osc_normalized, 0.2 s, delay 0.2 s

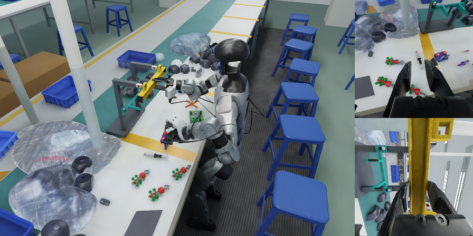R 358 21 285, 98 20 4, -4 1 100, 32. L 213 267 191, 79 -19 -59, -24 -97 0, 24. Camera -34 966 893, 22 -75 -63, -96 -28 0

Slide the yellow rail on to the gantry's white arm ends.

[-0.001, -0.002, 0.004, -0.002, -0.004, 0.000, 1.00, 0.000, 0.000, 0.000, 0.000, 0.000, 0.000, 0.42]
